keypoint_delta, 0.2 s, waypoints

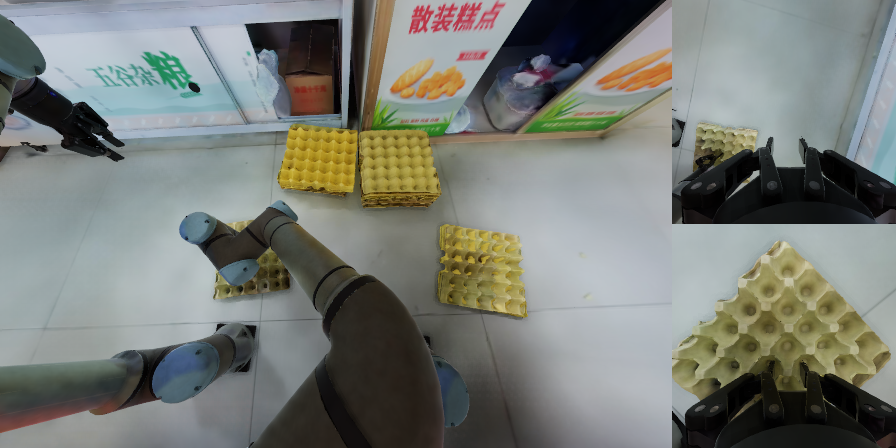R -329 716 135, 0 100 0, 63 0 78, 43. L -614 408 364, 1 100 0, -28 0 96, 44. Camera 759, -2 94 33, 100 2 0

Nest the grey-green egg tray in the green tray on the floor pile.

R500503499525500531475500470 L500500500501500496499500504
